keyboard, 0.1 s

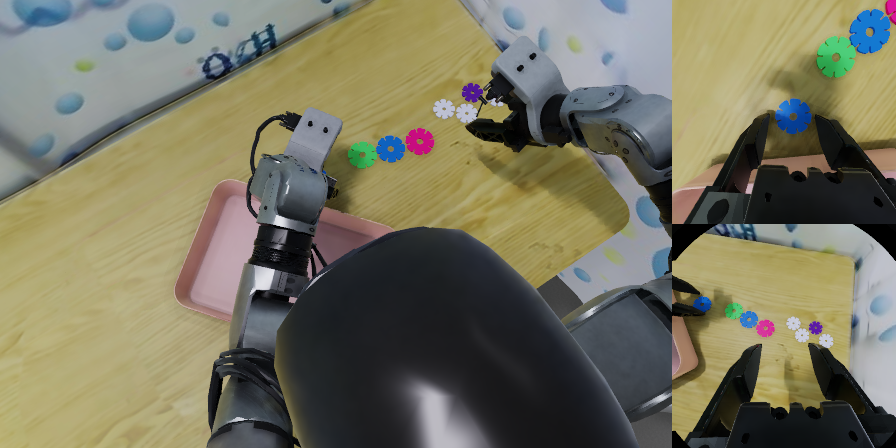R 192 596 318, -45 77 46, 72 1 69, 52. L -31 691 263, 19 91 36, 91 -2 -42, 51. Camera 703, 0 96 28, 100 0 0

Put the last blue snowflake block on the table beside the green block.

-
